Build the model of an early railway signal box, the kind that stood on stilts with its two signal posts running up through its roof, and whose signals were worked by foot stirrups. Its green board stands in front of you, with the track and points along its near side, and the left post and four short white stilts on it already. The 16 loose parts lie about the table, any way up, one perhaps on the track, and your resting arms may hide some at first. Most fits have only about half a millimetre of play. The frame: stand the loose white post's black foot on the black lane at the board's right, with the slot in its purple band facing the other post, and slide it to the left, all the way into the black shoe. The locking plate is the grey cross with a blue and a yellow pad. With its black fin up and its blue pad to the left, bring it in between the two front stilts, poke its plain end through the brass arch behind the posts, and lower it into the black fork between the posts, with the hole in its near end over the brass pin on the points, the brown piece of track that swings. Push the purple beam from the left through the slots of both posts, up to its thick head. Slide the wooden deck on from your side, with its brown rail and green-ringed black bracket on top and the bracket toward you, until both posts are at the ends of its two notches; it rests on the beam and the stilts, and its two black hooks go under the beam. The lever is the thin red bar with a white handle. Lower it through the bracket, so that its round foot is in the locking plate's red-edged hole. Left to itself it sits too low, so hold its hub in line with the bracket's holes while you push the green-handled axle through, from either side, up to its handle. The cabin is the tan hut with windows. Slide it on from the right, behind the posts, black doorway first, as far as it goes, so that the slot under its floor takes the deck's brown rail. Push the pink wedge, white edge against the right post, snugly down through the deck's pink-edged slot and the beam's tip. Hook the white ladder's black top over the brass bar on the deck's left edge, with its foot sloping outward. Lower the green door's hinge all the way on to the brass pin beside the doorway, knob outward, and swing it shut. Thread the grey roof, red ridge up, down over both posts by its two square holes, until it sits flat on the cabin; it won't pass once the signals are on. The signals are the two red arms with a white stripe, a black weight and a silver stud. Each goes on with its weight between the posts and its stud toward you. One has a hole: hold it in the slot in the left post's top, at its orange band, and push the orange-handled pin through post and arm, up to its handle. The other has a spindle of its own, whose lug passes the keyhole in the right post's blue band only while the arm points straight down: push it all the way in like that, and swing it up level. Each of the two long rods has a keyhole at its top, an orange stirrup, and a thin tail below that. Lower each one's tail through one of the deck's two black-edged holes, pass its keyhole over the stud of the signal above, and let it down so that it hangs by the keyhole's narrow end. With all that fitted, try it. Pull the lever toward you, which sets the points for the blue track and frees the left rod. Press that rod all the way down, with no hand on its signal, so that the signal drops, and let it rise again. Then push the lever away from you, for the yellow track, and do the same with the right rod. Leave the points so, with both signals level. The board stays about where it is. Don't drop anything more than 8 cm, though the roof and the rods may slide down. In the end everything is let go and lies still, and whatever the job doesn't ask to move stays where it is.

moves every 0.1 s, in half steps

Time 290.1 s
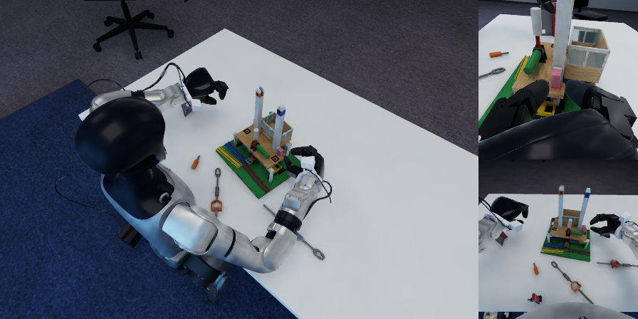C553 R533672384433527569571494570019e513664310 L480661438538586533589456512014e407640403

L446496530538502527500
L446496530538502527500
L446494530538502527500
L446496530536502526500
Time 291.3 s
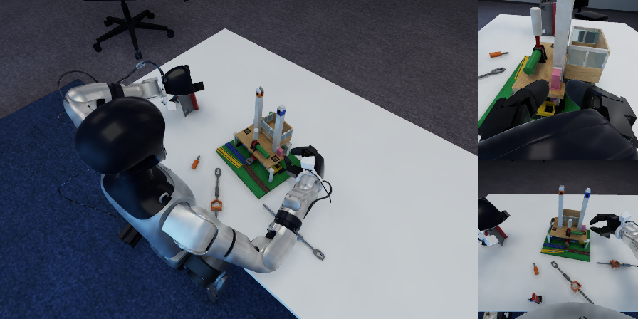C553 R533672384433527569571494570019e513664310 L460658446511566574599493492014e397629397

L474500512512498508500
L473498514512498508500
L476498513512498508500
L473498514512496508500
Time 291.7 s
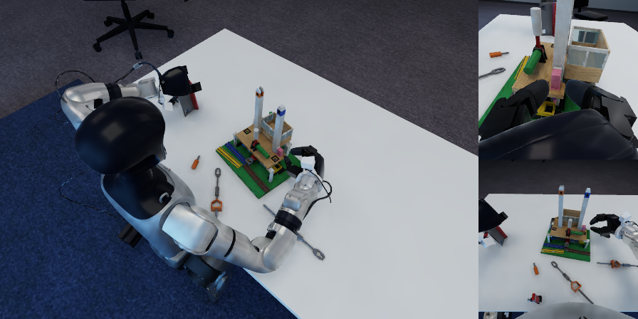C553 R533672384433527569571494570019e513664310 L457658446509562578599498490014e396628396

L473500514512496508500
L477500511510496507500
L482500509505496504500
L487502509
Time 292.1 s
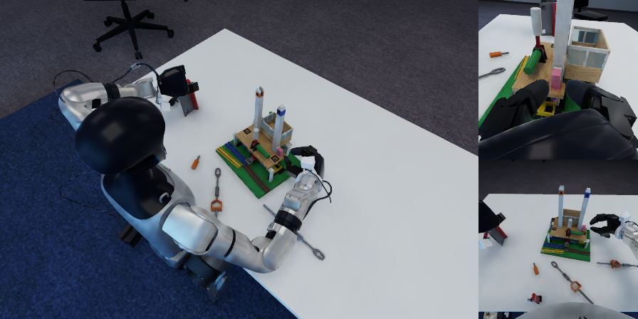C553 R533672384433527569571494570019e513664310 L455657447507558581599502490014e396628395

L488502507
L488502507
L489502508
L490502506
L490502506
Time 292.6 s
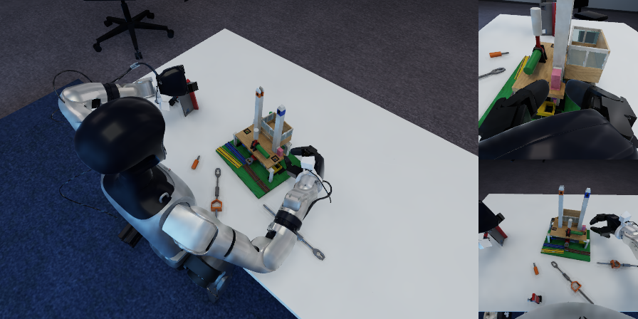C553 R533672384433527569571494570019e513664310 L454658447506558581600502491014e396628395

L494502504
L496500503
hold
hold
hold
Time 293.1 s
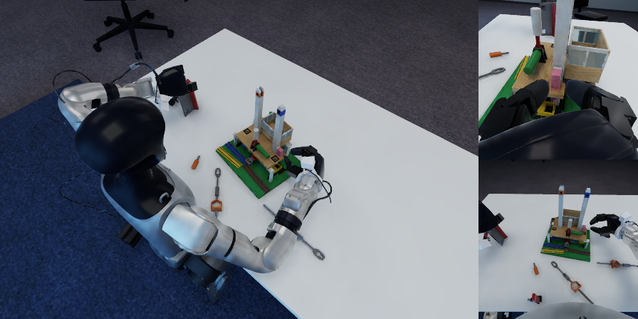C553 R533672384433527569571494570019e513664310 L454658448506558581600503491014e395628395

L500500500500500500540
L500500500500500500540
L503510512500500500537
L504520524500498500526
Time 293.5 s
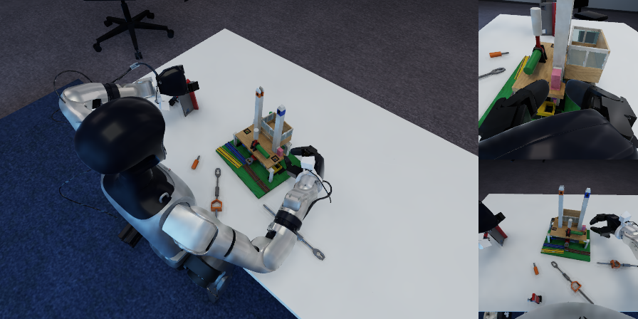C553 R533672384433527569571494570019e513664310 L454659449505558581600502492044e396628395

L503518521502500501518
L502516519501502503512
L503514517502502501509
L506514516502502501507
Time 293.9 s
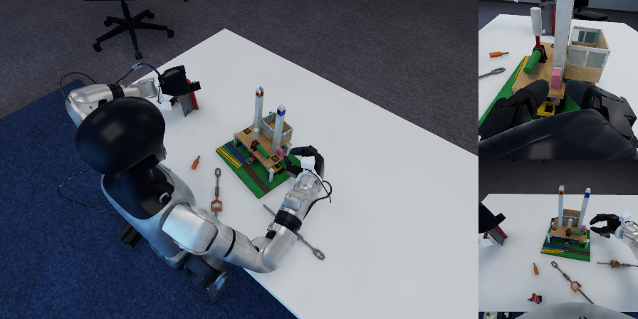C553 R533672384433527569571494570019e513664310 L454662453505558581600502493053e398631397

L505510513502502501506
L505510513501502503506
L506508510501502503506
L506508510502502501505
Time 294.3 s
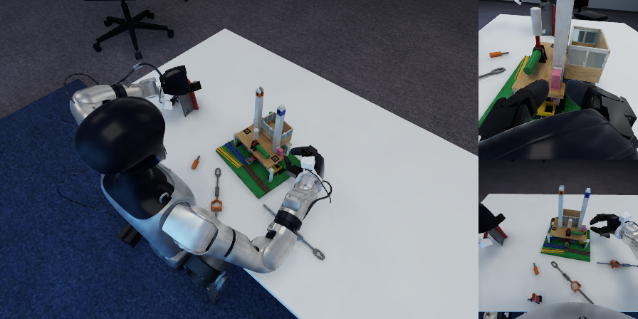C553 R533672384433527569571494570019e513664310 L454664455504558581600502493054e399633398

L506508510502502501505
L507504508502502501505
L505502503502502501505
L506500501500504500505
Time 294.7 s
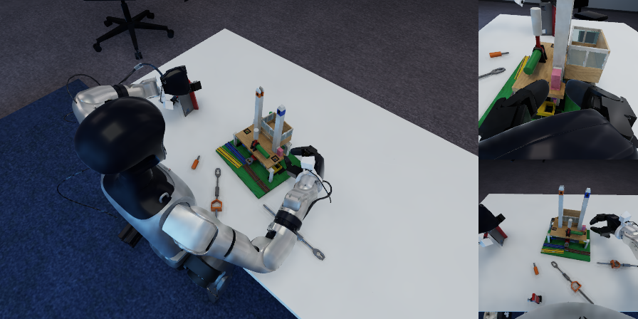C553 R533672384433527569571494570019e513664310 L454665456504558581600502494054e400634399

L507498499500504500505
L507500499500502500505
L508500497500502500505
L505498498502502501505
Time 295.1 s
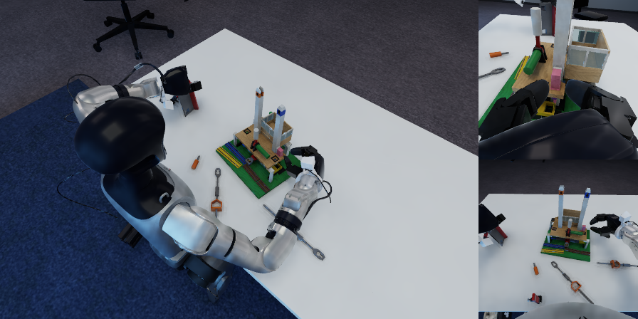C553 R533672384433527569571494570019e513664310 L454665457504558581600502493054e400634399

L503498499502502501505
L503500499500502500505
L503500499500500500505
L503500499500500500505
L500500500500500500505
L500500500500500500505
L500500500500500500505
